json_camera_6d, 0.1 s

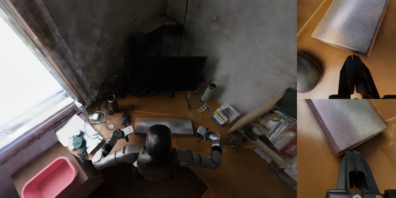R 340 246 1152, -58 -7 81, 52 -80 30, 0. L -112 236 1147, 60 0 80, 40 87 -29, 0. Camera 1164, 2 -47 -88
{"right": {"position": [0.340, 0.246, 1.152], "rotation": [-0.624, -0.598, -0.503, 0.521, -0.798, 0.303], "gripper": 0.000}, "left": {"position": [-0.112, 0.236, 1.147], "rotation": [0.698, -0.492, -0.521, 0.397, 0.871, -0.290], "gripper": 0.000}}

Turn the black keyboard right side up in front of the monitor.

{"right": {"position": [0.318, 0.237, 1.124], "rotation": [-0.597, -0.518, -0.613, 0.476, -0.843, 0.248], "gripper": 0.000}, "left": {"position": [-0.101, 0.222, 1.117], "rotation": [0.647, -0.412, -0.642, 0.340, 0.909, -0.241], "gripper": 0.000}}
